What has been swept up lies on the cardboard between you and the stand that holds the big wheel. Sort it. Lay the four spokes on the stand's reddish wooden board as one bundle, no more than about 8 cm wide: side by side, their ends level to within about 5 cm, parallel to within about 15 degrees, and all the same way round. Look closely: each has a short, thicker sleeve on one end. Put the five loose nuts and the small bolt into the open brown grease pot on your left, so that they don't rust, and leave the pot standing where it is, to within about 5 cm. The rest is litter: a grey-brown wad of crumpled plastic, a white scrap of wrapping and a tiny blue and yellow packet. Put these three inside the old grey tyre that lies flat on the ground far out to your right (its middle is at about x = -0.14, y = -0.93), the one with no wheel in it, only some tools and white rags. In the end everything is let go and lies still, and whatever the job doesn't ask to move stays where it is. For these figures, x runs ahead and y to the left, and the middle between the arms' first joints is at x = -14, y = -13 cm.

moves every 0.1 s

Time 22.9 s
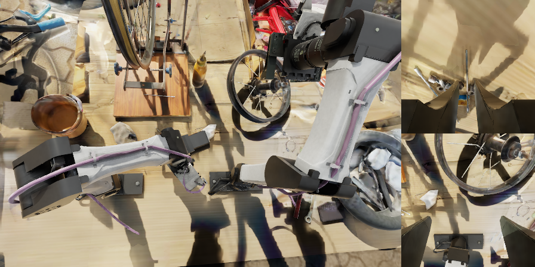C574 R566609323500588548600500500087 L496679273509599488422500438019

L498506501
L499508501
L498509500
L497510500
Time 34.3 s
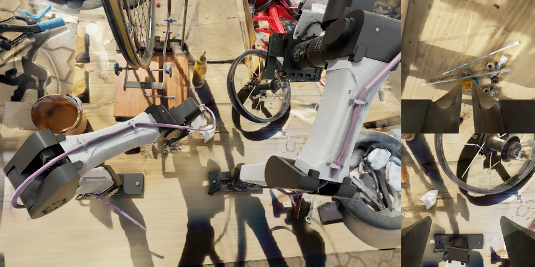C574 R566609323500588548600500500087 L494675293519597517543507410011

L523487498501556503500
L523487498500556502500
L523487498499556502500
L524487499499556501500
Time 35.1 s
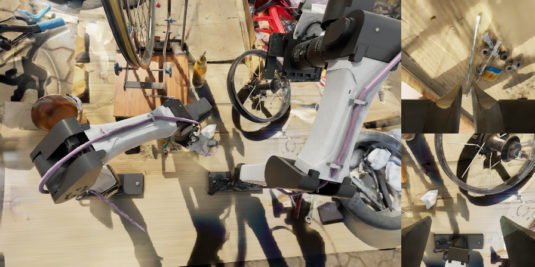C574 R566609323500588548600500500087 L497675293510599497454502411011

L509506490496514498500
L508503489496508497500
L507501489496505497500
L507500489496504497500
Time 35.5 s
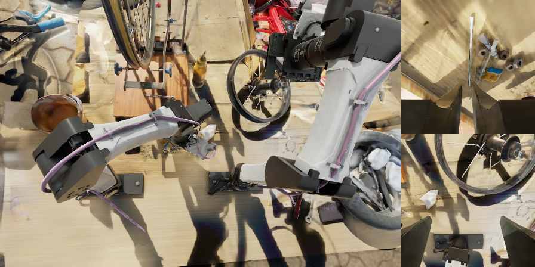C574 R566609323500588548600500500087 L497676293509599496448501415011

L508500490496503497500
L508500490496502497500
L507500491497502497500
L505499494498501498500
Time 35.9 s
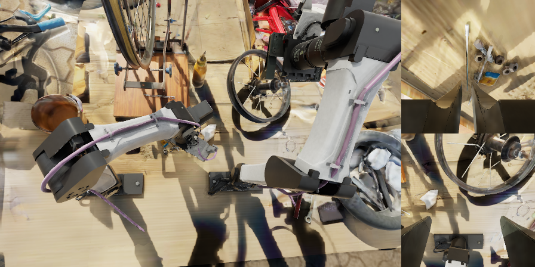C574 R566609323500588548600500500087 L498676290511599493445500416011

L502499497
hold
hold
hold
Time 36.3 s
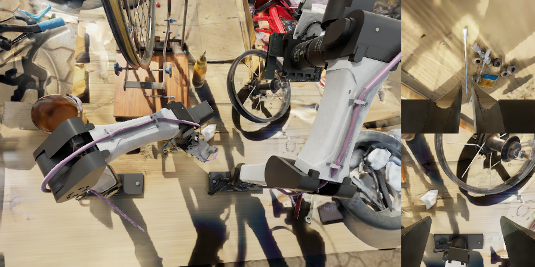C574 R566609323500588548600500500087 L499676290511599492445499416011

hold
L500504501
L501509502
L501510502
L500510501
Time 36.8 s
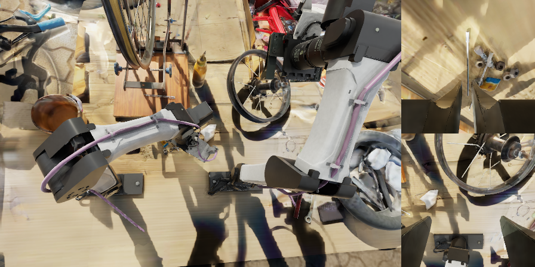C574 R566609323500588548600500500087 L499677290513599493445501416011

L499508501
L498507500
L499505501
L499504501
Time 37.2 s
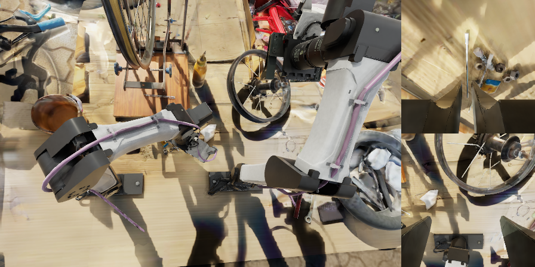C574 R566609323500588548600500500087 L499678290513599492445500416011

L499504501
L499504501
L499503501
L499502501
L499506501
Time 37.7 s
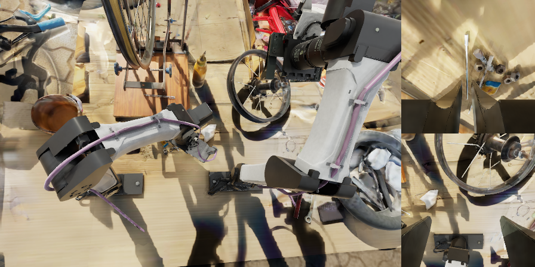C574 R566609323500588548600500500087 L499679290512599492445500416011

L499510501
L498512500
L498511500
L499506500
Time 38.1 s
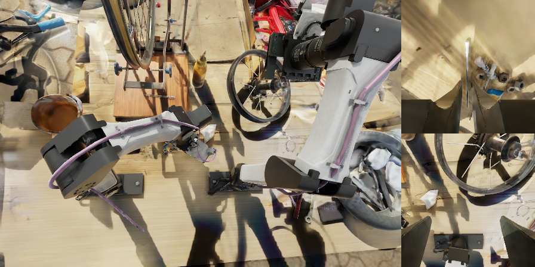C574 R566609323500588548600500500087 L499683290512599492445500416011

L499503500
L499502501
L499502501
L499502500
L499502500
L499502501
L499502500
L499502500
L499502500
L499502500
L499502500
L499502500
L499502500500501501489
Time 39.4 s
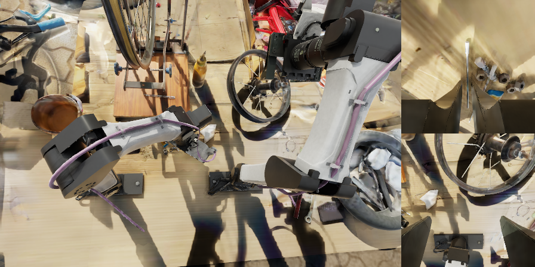C574 R566609323500588548600500500087 L499683290512599492445500416007

L499502501500501501489
L498502500
L499502500
L499502500
L498502500
L501493502502500497499
L504484504504500494499
L506476505504500493499
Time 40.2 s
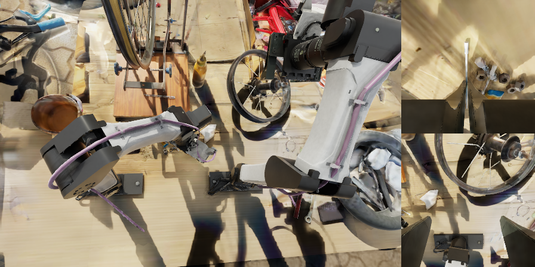C574 R566609323500588548600500500087 L499683290513599492445501417002

L509468507505500493499
L507469506502500497499
L507470506499500502499
L510475508
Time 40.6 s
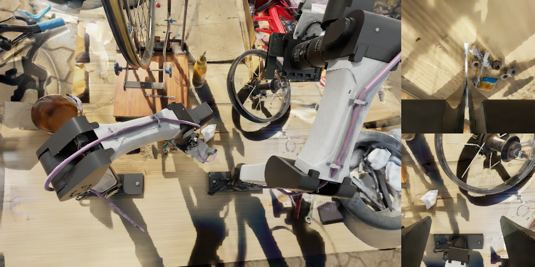C574 R566609323500588548600500500087 L499677290510599490444498417002

L512484509502499497499
L508489506502499497499
L507488506502499497499
L507488506502499497499
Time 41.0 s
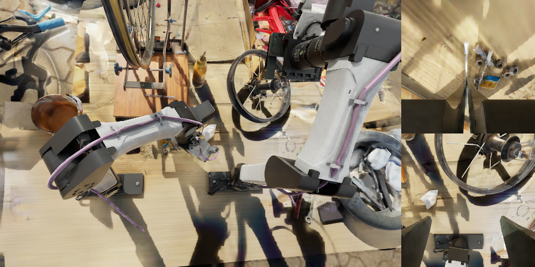C574 R566609323500588548600500500087 L500677290510599490444497417002

L507488506502499497499
L506490505502499497499
L503493503
L501495502
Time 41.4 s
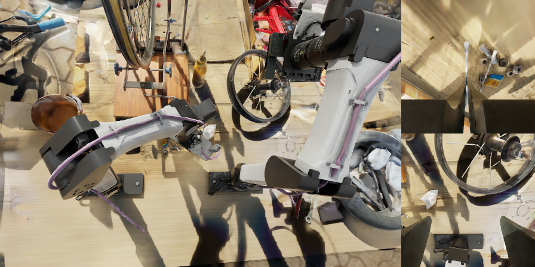C574 R566609323500588548600500500087 L501675291511599491444499417002

L501495501
L502496501
L501496500
L501497500
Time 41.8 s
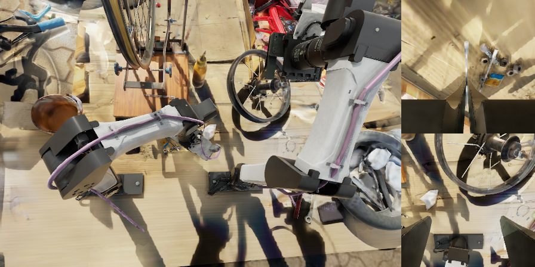C574 R566609323500588548600500500087 L501675291511599492444499417002

L500497501
hold
hold
hold
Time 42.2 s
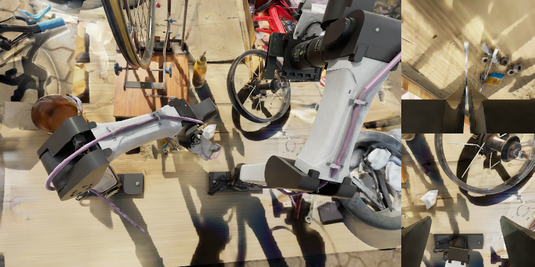C574 R566609323500588548600500500087 L501674291512599492444500417002

hold
L498501503503498499499
L496501507506497497499
L488500518516493493499
L478503526522489491499
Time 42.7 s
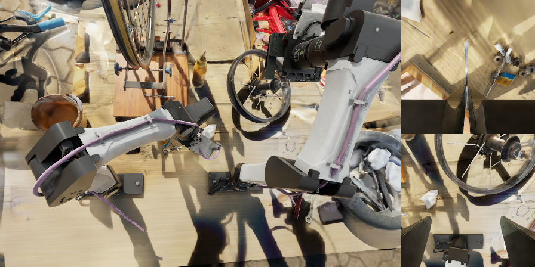C574 R566609323500588548600500500087 L502672296522597505447516417002

L466500536528484492499
L460497543532481492499
L454498548534478492499
L450500550534477493499
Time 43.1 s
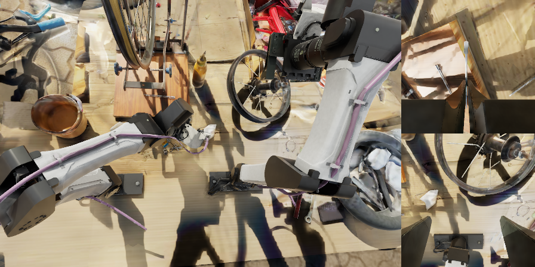C574 R566609323500588548600500500087 L495666311536581546471557423002

L448510549531476495499
L449519546529477497499
L455528534521481501499
L461537523512485505499
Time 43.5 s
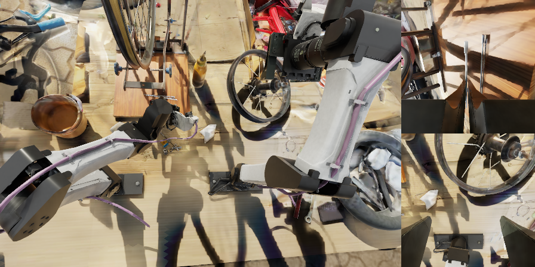C574 R566609323500588548600500500087 L485665328532551579498584446002

L472539511503491508499
L480535505499495508499
L486527500497498507499
L487524498497498507499
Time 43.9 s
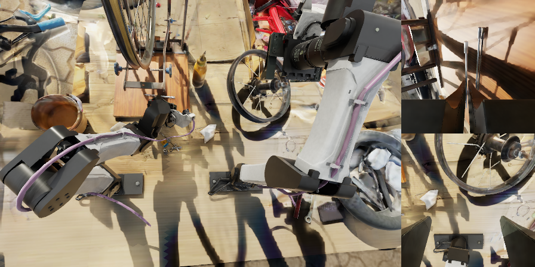C574 R566609323500588548600500500087 L482671332527549583499586449002

L489520496497499506499
L489518495497499505499
L489516495497499505514
L489517494497499505510
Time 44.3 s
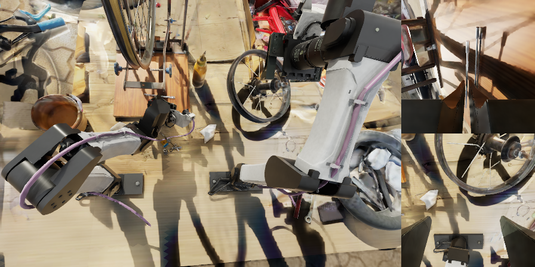C574 R566609323500588548600500500087 L482671333527550583499586449009

L490517494497499505507
L490517494497499505500
L490514495497499504500
L493508497498499503500
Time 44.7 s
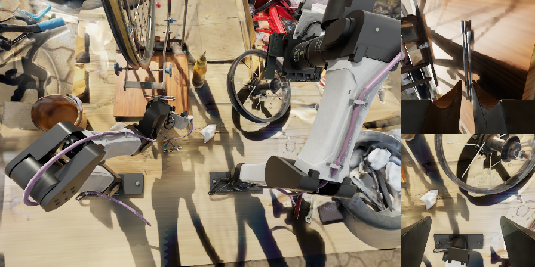C574 R566609323500588548600500500087 L480675331524552582496585447012

L497503499
hold
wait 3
L500498495
L499495491
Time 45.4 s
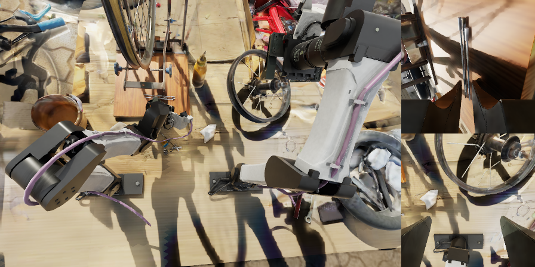C574 R566609323500588548600500500087 L479675331523553581495584446012

L504483480495505503504
L510472471492509504505
L520472461485516507500
L529474457480520508500
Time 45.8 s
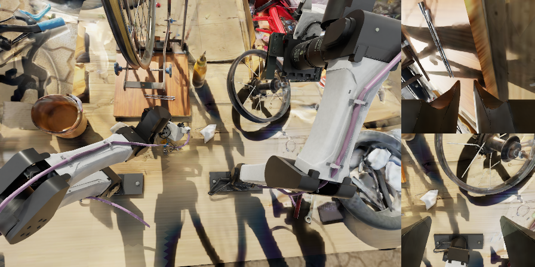C574 R566609323500588548600500500087 L475675317517573566475568431016

L535475459476523508500
L537478461473524507500
L537483467471525508500
L537489470468526510500
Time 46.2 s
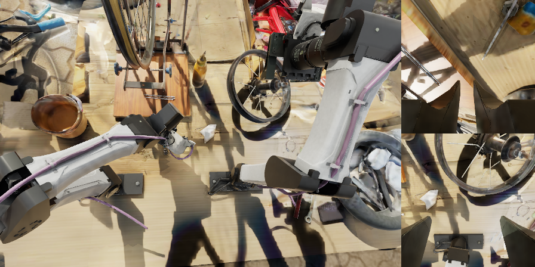C574 R566609323500588548600500500087 L480672303510594531449532420016

L535497476471524508500
L534500481474521505500
L523507483481516503500
L513512483486511501500
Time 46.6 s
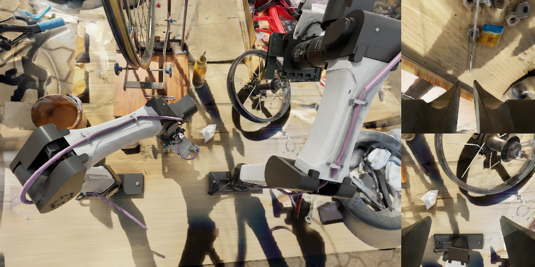C574 R566609323500588548600500500087 L484675298501600503434503425016

L510507487492507499500
L510501491495505497500
L509499493496504497500
L508499494497503497500
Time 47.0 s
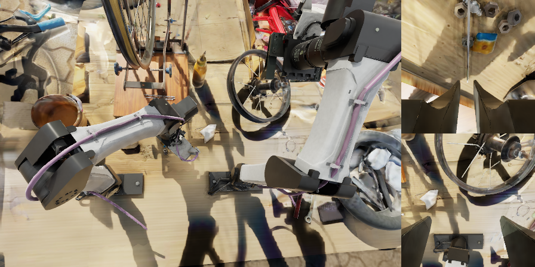C574 R566609323500588548600500500087 L485676297501600500431500427016

L508498494497502497500
L508498494497502497500
L507498495498502498500
L506498498
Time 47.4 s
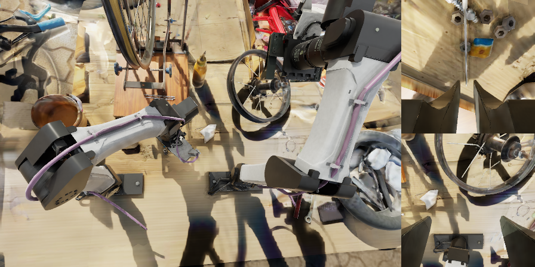C574 R566609323500588548600500500087 L486676295502600497430499428016

L505498500
L504498502
L503498502
L502498502
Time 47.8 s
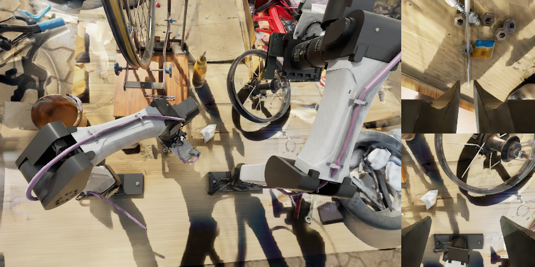C574 R566609323500588548600500500087 L487676295503600497430500429016

hold
hold
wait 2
L500504499
L500509498
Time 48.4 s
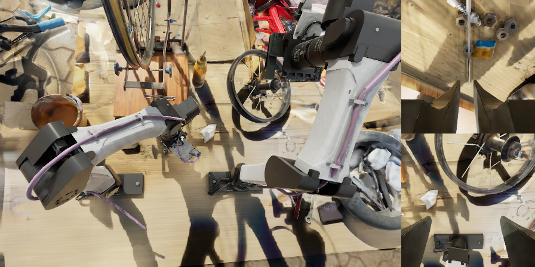C574 R566609323500588548600500500087 L487676295503600497430500429016

L499511497
L497512496
L494511495
L492510494
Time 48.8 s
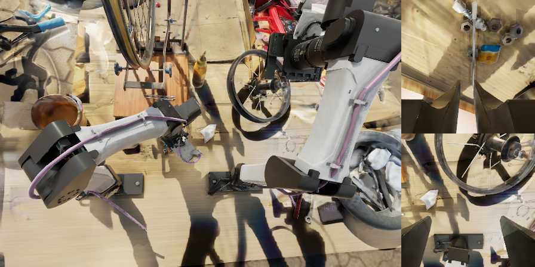C574 R566609323500588548600500500087 L488677295504600498429501430016

L492509495
L492508495
L493508495
L492508495
L494506496
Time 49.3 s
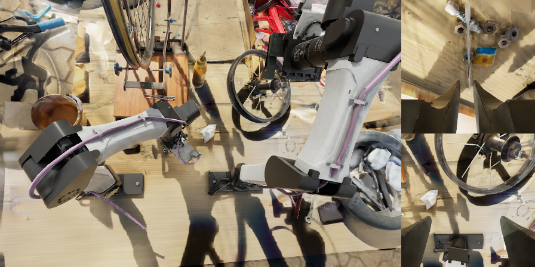C574 R566609323500588548600500500087 L487679294503600497429500429016

L496503498
L499504499
L499507500
L499508500
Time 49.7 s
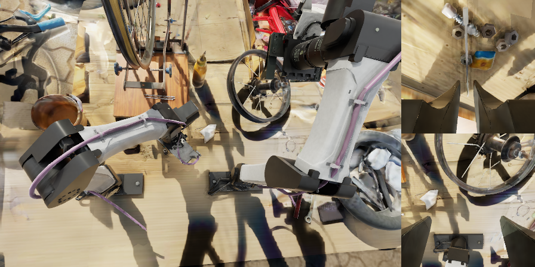C574 R566609323500588548600500500087 L487680294503600497430500429016

L498508499
L498505500
L499502500
L499501500500500500484
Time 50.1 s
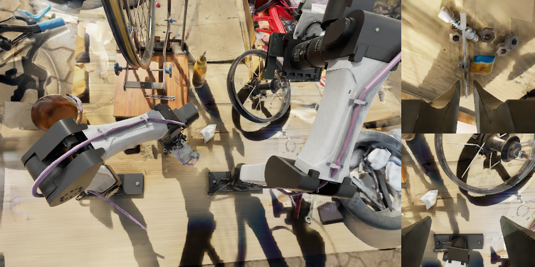C574 R566609323500588548600500500087 L487682294503600497430499429011

L500501500500500500484
L499501500500500500495
L499500500
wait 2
L502492502502500497499
L505483504505500494499
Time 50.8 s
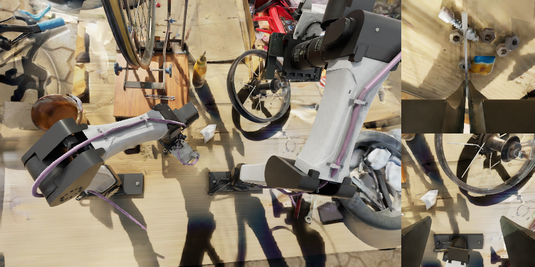C574 R566609323500588548600500500087 L487682294503600497430500429002

L507475506506500493499
L509469508506500492499
L506473506501500499499
L505476505497500504499
